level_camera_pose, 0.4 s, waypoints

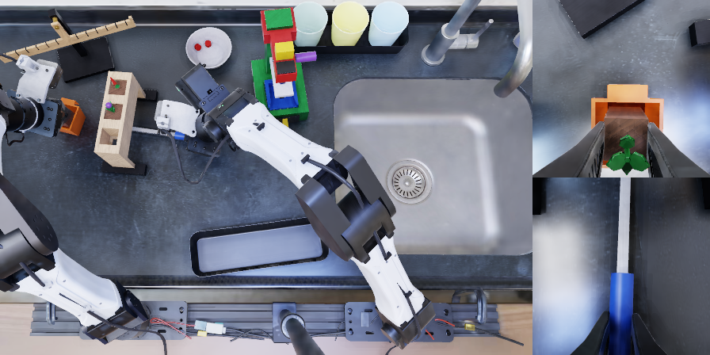R -152 861 302, -45 89 11, 16 -4 99, 16. L -416 822 339, 12 91 40, 96 -1 -27, 31. Camera 885, 0 97 24, 100 0 0
R462715325455589511516496599016 L396705335512591540596499473031

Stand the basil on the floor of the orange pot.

R462715325455589511516496599000 L396707335513591539597498474029
